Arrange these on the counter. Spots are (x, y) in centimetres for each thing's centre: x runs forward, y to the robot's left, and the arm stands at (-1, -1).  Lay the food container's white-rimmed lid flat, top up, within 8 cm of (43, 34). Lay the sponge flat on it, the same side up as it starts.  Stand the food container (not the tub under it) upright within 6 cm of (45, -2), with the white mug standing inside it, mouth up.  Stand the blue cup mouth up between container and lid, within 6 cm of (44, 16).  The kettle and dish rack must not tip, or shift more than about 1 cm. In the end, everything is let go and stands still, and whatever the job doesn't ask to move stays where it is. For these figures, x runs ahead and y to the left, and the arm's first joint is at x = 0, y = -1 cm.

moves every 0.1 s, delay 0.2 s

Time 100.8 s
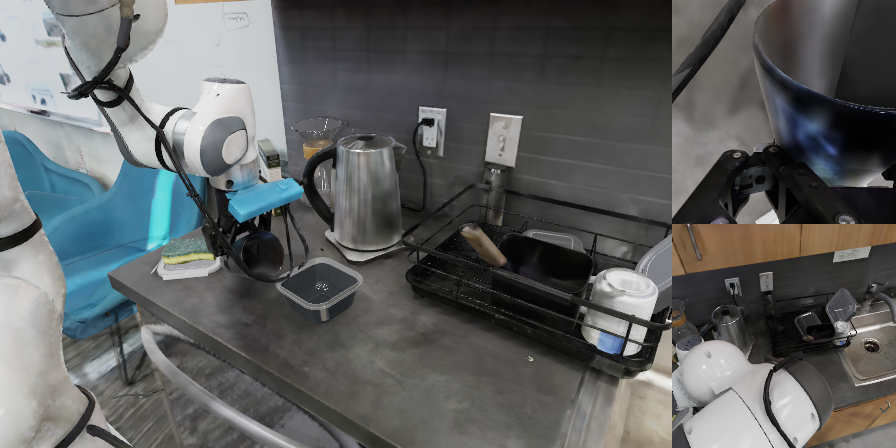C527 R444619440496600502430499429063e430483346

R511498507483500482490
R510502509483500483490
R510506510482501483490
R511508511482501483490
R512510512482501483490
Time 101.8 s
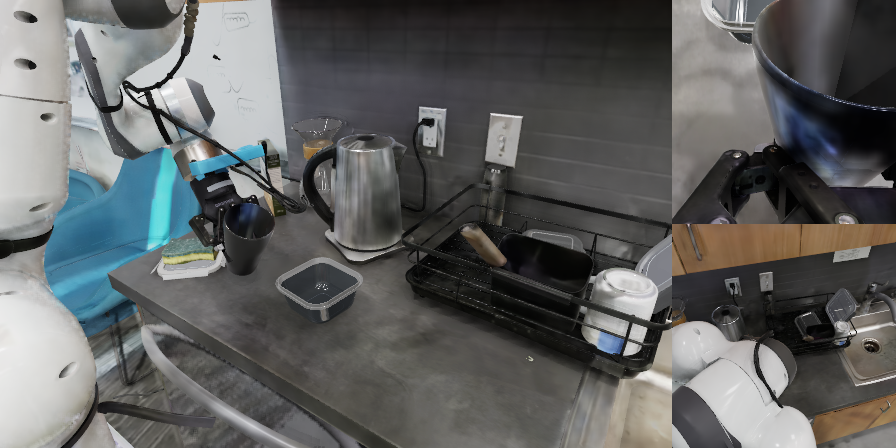C527 R448613435542580457430499429063e438493365

R515512512482500479490
R515512512482500479490
R513518512488500484490
R511522513493500489490
R512523511497499493490
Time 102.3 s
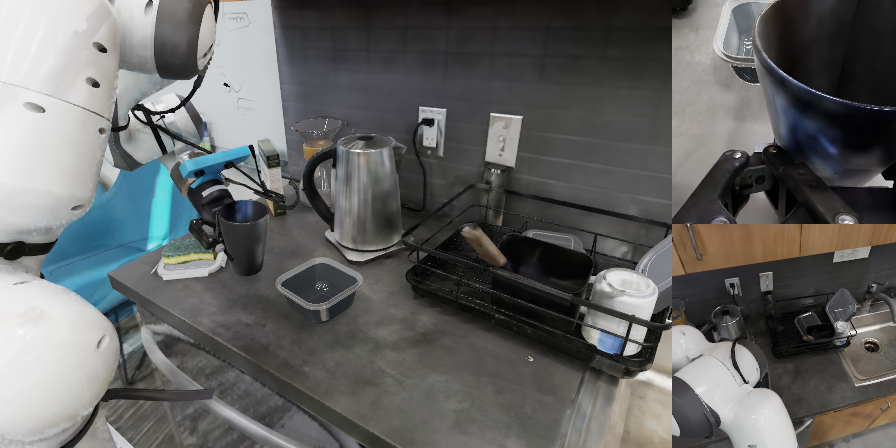C527 R450612434557556440429497429063e438505380

R513520510499499495490
R513519509500499495490
R512519508500499495490
R511519508500498495490
R511518509500498496490
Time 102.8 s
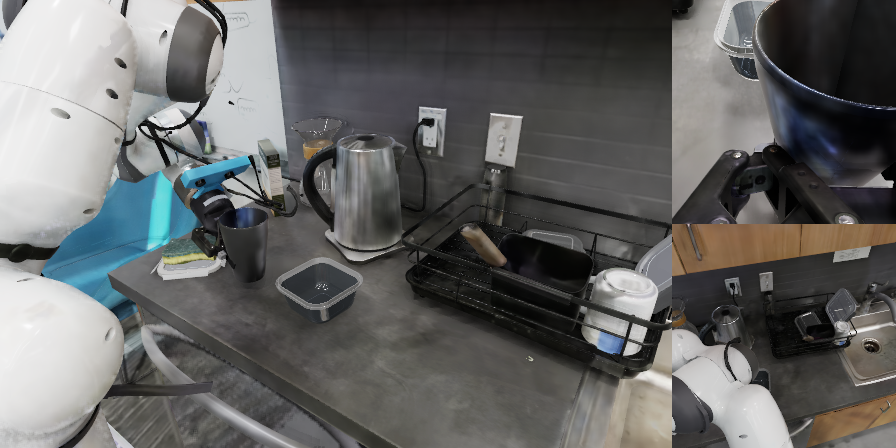C527 R450616435559551438429497430063e437511386

R511516509500498496490
R511515509501498496490
R511514509501498496490
R511514509501498496490
R508513508501498496490
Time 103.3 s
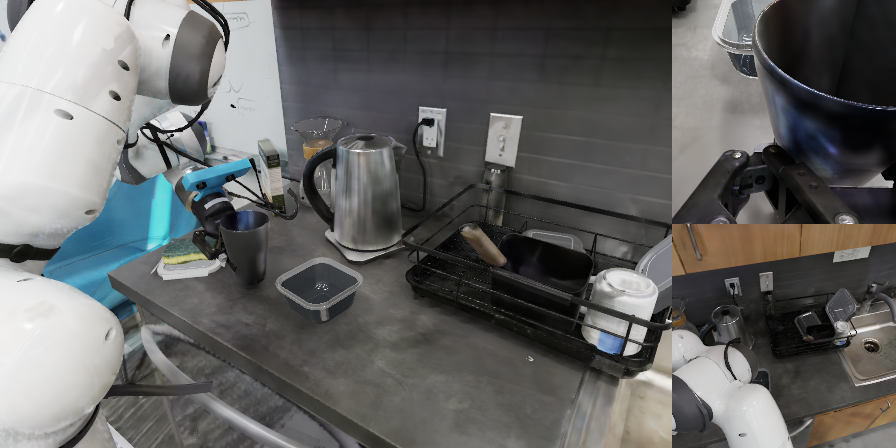C527 R451617435559551437428497430063e438512387

R505511506
R502506504
R500501502
hold
hold
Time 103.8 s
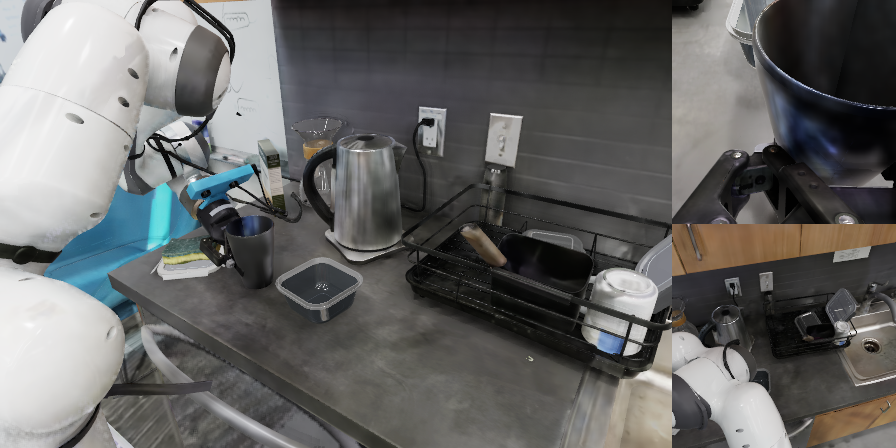C527 R453621437562549439430500429063e438515389

R501498499
R501498499
R501498499
R501498499
R501498499
R501498499
R501498499
R501498499
R501498499
R501498499
R501498499
R501498498
R501499498
R500499498
R500500498
R500500498
R500499498499500501526
R500499498499500501526
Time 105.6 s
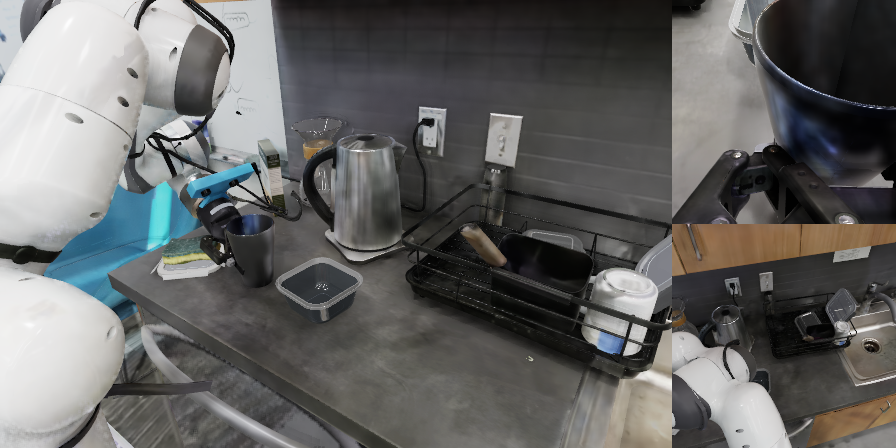C527 R453621438562549439430501429063e438515389

R500499498499500501526
R499500499499500501520
R499501499499500501507
R498501499
R489494508
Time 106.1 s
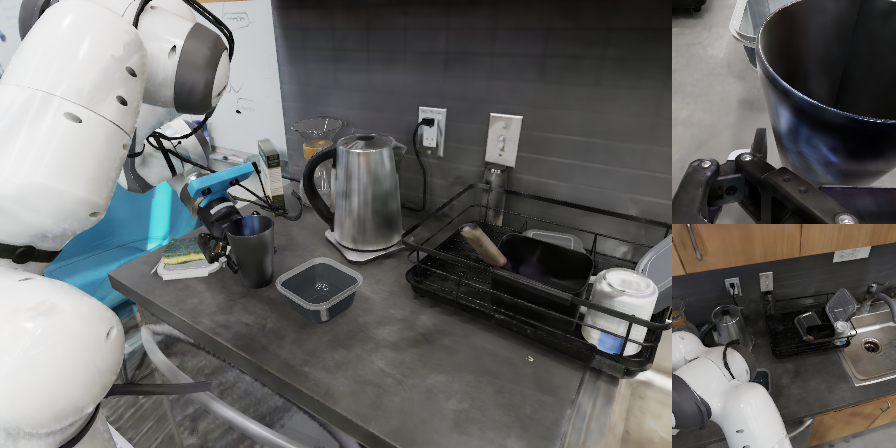C527 R453620437562549439430500429089e438515389

R480487518
R473481525
R463472533500502500500
R456468537500503501500
R458457525505507507500
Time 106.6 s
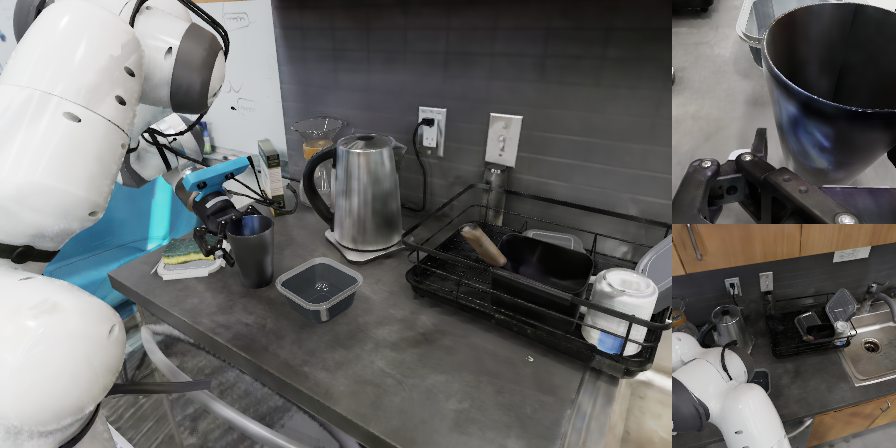C527 R450616441564549441431501427088e436514389

R462449512510511513500
R475443497514515516500
R488436486517516516500
R503443477519518514500
R514453469519519511500
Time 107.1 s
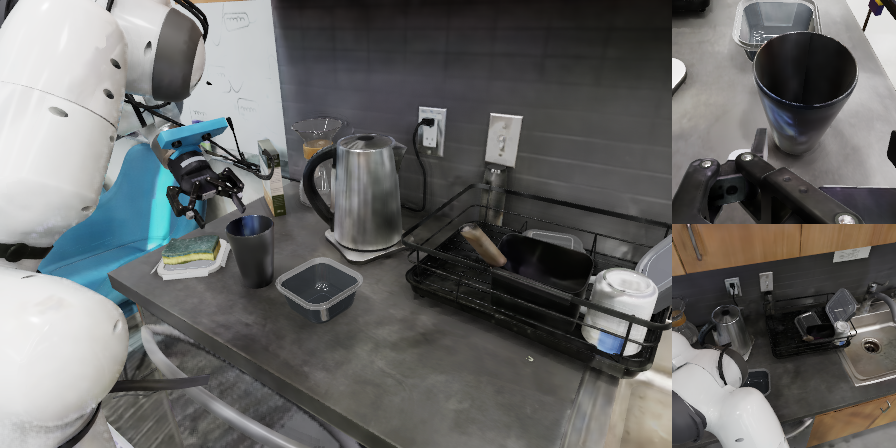C527 R437598448554561442427501432088e432509384

R524470464517520508500
R529482463516520505500
R524491468512517503500
R524494470512517503500
R525494472512517503500
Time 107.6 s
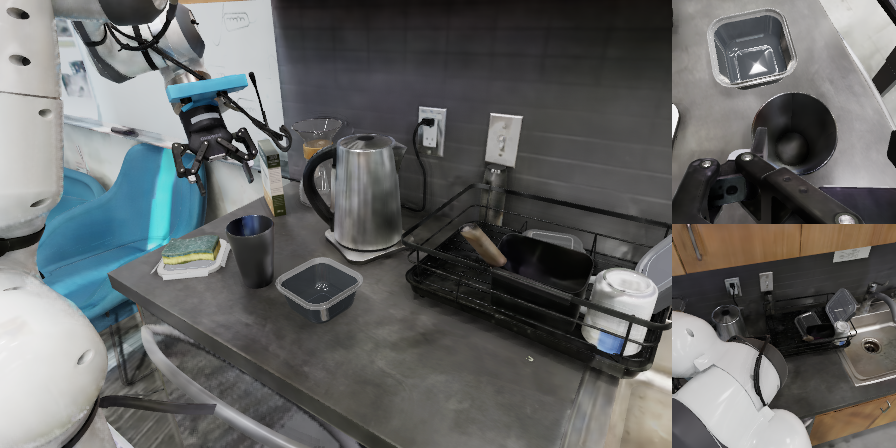C527 R446582439533579448413505451088e434490362

R523493476511516503500
R527490475512517503500
R527489475513517503500
R524489478512515503500
R526488477513515503500
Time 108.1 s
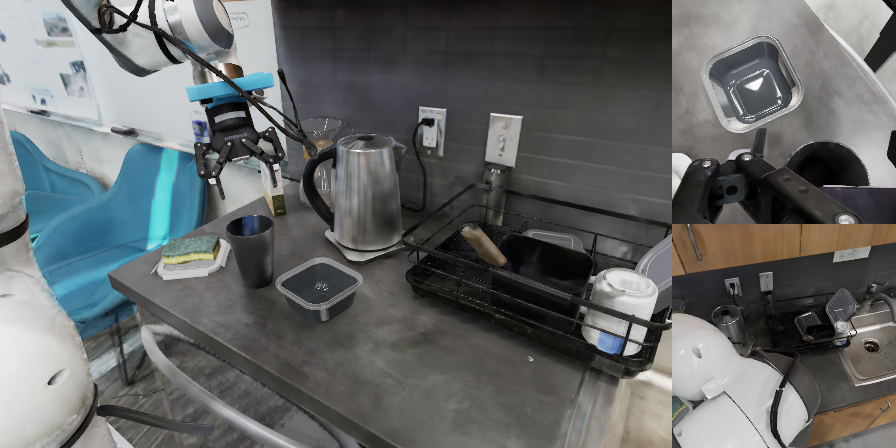C527 R457581428522586453405508471088e428484348

R527488477513516503500
R524489480513515503500
R526489481513516503500
R528489481513516502500
R526489484513515502500
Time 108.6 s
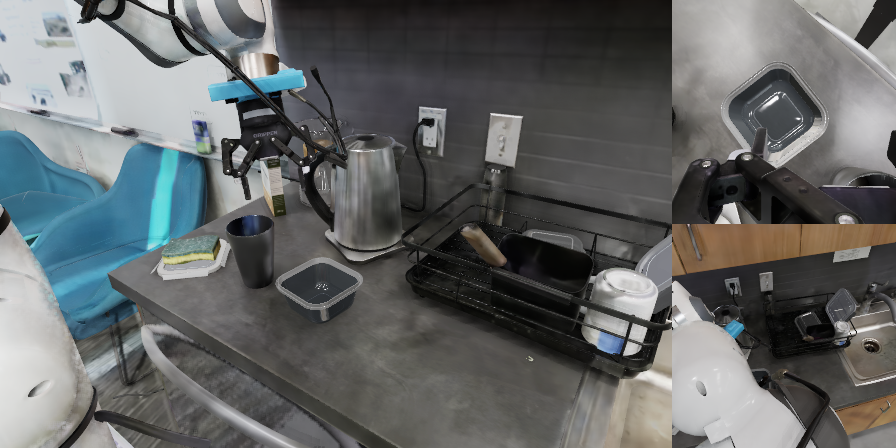C527 R470578418512592462401509492088e421481337

R528489484513515502500
R529489485513516502500e493499481
R528489486512515501500e495499484
R530489487512516501500
R530490489512517501500
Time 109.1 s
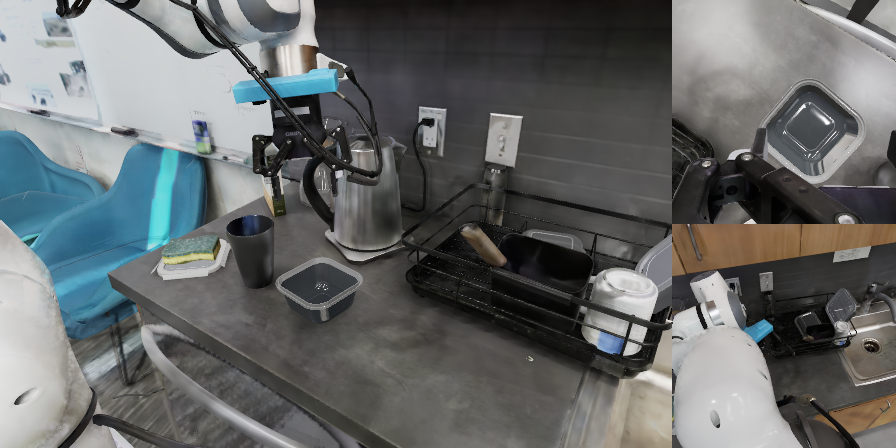C527 R482576410506596471401509511088e417480330

R529491491512516500500
R532491491511518499500
R534491490511519499500
R534491491511519499500
R536491492511519498500
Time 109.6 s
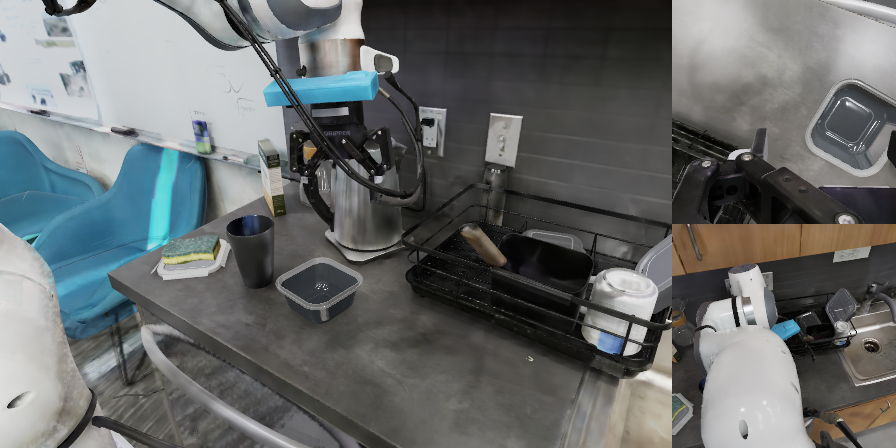C527 R498574400503598483406508532088e416480326

R538491493510519498500
R537492494509519498500
R539493495509520497500
R541493496509520497500
R543495498509520497500
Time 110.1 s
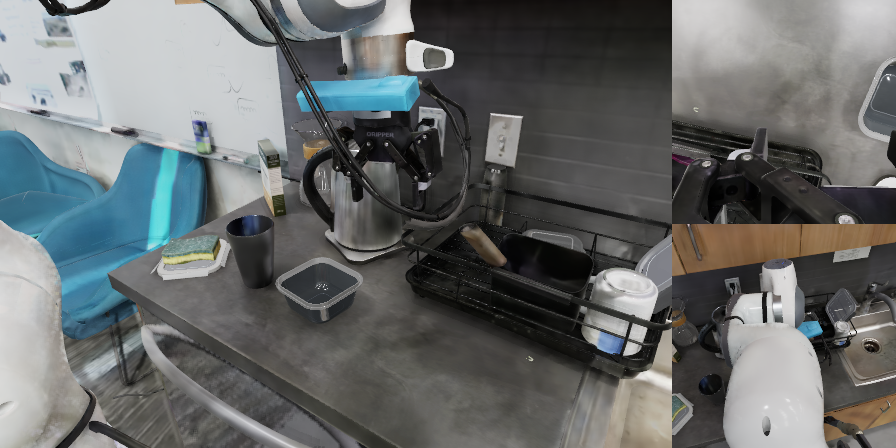C527 R513572393505600492415508553088e417480325

R545496499508519498500
R548498501508520498500
R551499503507519498500
R554499504507520498500
R557499504507520497500
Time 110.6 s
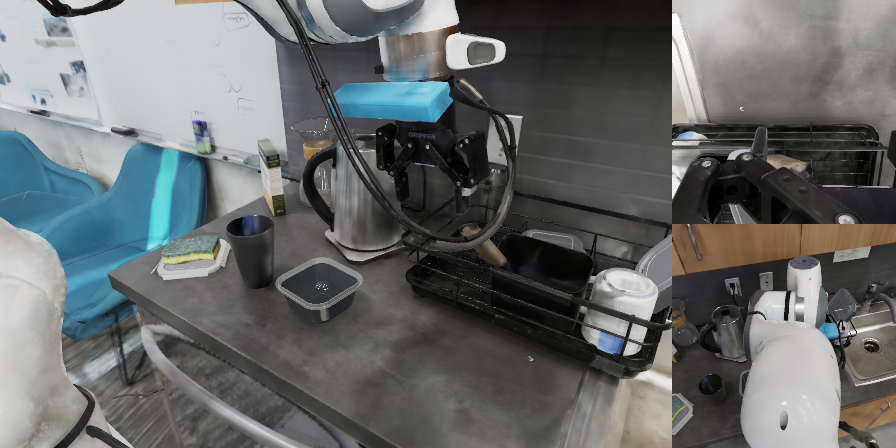C527 R527570385511599498430509571088e419480325

R558499503506520497500
R559499502506519497500
R560499500505519497500
R560499500505519497500
R561499499504519497500
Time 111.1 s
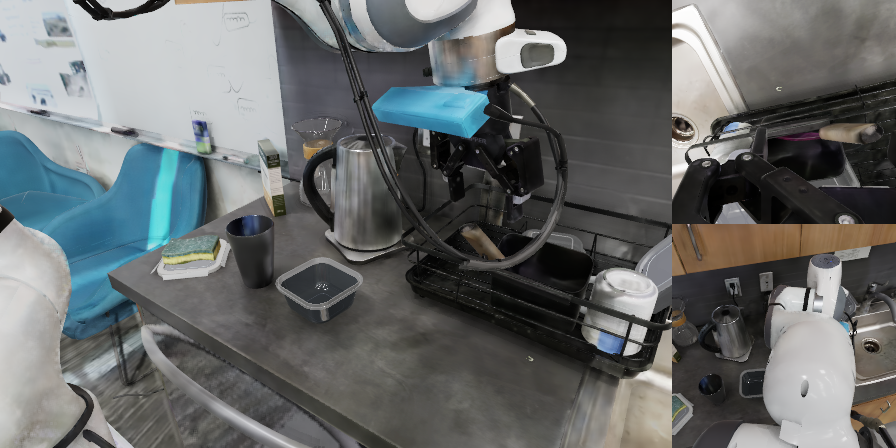C527 R543570381518598503448507585088e426480327

R562500498504519496500
R563501498504519496500
R564505499503519496500
R564510500503518496500
R563513502502516496500
